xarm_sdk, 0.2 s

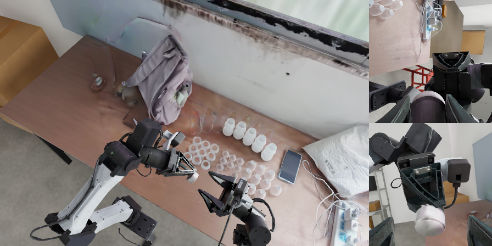R 173 -3 366, 4 95 32, 99 0 -13, 64. L 183 65 361, 30 -84 -46, 8 -46 89, 33. Camera -56 -54 1078, 45 26 -85, 50 -87 0
right.set_servo_cartesian([173.2, -2.6, 365.9, -22.1, -69.7, -69.3])
right.set_gripper_position(556)
left.set_servo_cartesian([182.6, 65.5, 361.0, 117.2, -4.1, 17.4])
left.set_gripper_position(284)

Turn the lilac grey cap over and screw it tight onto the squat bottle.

right.set_servo_cartesian([177.0, 0.8, 364.7, -22.5, -67.8, -68.9])
right.set_gripper_position(552)
left.set_servo_cartesian([176.0, 62.8, 383.6, 114.0, -2.2, 20.1])
left.set_gripper_position(0)
